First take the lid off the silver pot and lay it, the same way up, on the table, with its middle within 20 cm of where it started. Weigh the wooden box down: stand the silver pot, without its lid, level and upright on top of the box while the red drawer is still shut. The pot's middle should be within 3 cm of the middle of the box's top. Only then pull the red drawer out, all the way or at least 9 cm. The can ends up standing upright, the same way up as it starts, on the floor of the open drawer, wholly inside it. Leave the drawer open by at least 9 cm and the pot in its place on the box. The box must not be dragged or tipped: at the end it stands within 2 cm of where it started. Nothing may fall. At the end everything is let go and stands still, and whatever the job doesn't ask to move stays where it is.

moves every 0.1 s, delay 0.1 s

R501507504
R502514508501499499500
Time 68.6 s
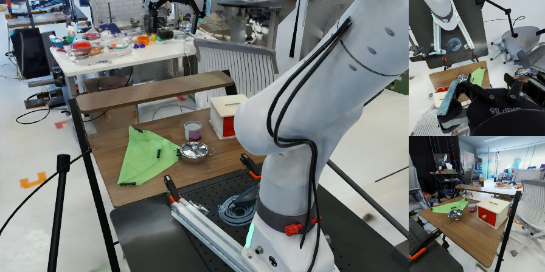C532 R480569460482597483405478476090e554506369

R504532519502498498500
R507548529503497497500
R510563538504496496500
R513572543504496496500
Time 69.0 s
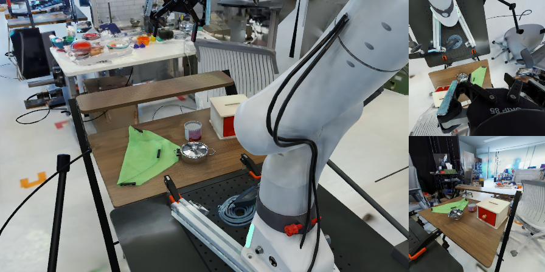C532 R481577465483597485405480474090e552505372

R514575545505495496500
R514575545505495495500
R514574545505495495500
R513573545505495495500
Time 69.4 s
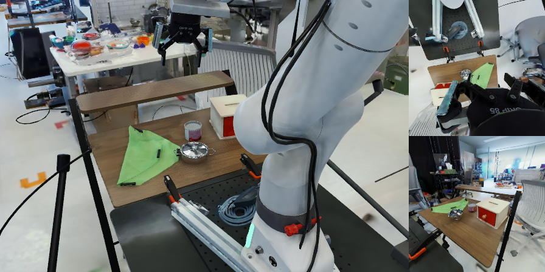C532 R483599477488599489406485471090e547502382

R513573546504494495500
R513574546504494495500
R513574547504494495500
R513575548505495495500
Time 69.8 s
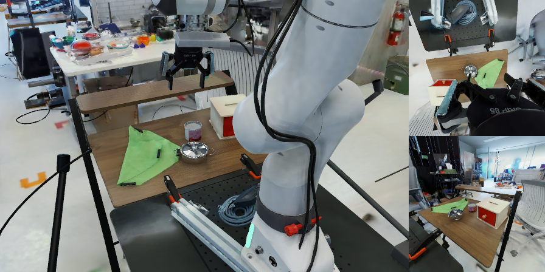C532 R486618488492599493406490467090e540502395

R512575547505495495500
R511574548505494495500
R509573545504495496500
R508573542503495496500
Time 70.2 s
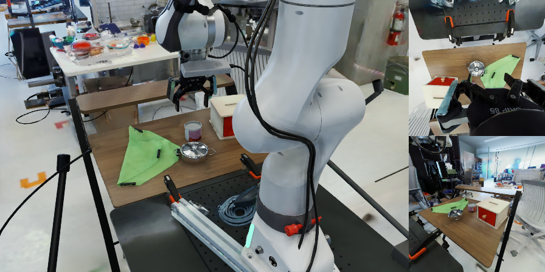C532 R490643501497600498408496462090e531506416

R507564534502496497500
R506555528501497498500
R504540521
R504529517
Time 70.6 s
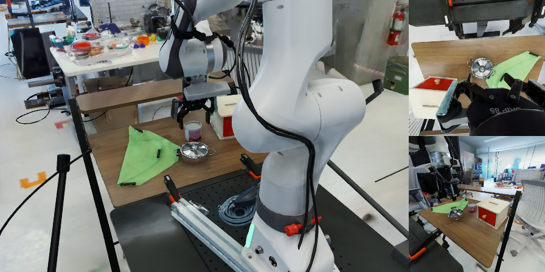C532 R492661507499600499408499460090e525513431

R503515513
R503506510
R503500508
R503498507
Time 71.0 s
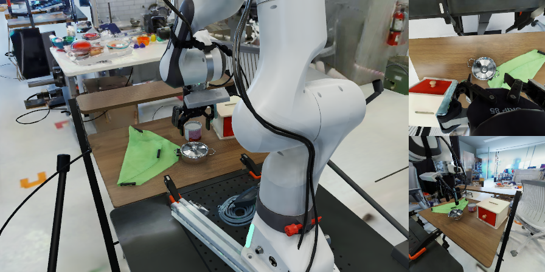C532 R492668510500600499408499460090e523518437

R503498506
R503499505
R503500503
R502500501
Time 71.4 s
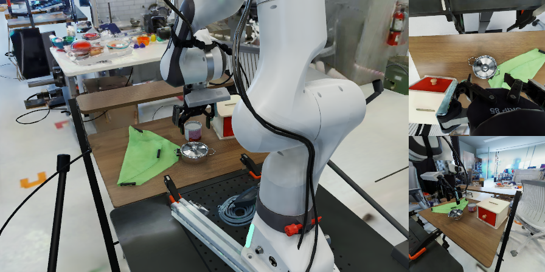C532 R492668511500600500409500459090e523518437

hold
hold
hold
hold
R499510499500500500460
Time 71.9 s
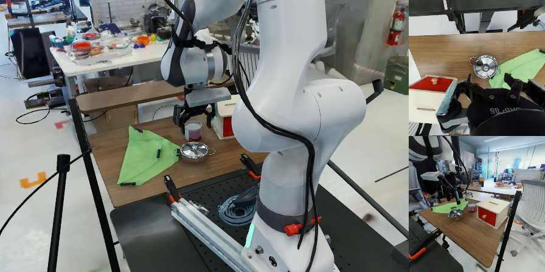C532 R493668512500600500409500459090e523518438

R498519499500500500460
R498528499500500500460
R497534499500500500461
R496532500500500500470
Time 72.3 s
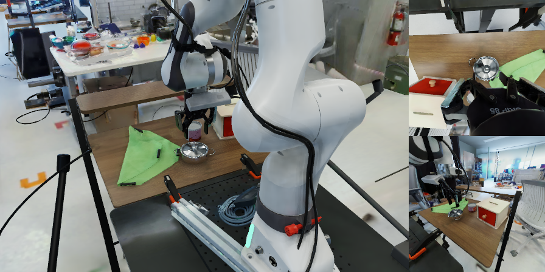C532 R493671511500600500409500459069e522519439

R496528501500500500480
R495521501500500500489
R495516502
R495509501
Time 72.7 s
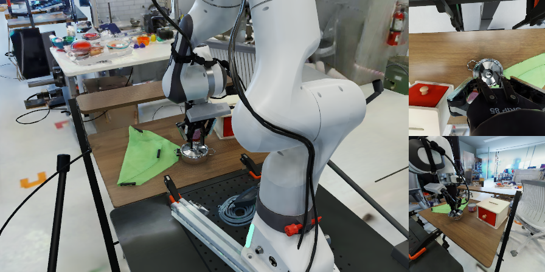C532 R493680511500600500409500458039e520525445

R495504501
R495501501
R495500500
R495499500
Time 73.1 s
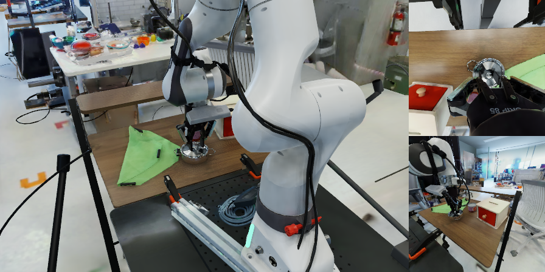C532 R493682511500600500409500458039e519526446

R496500499
R497500499
R498500499
hold
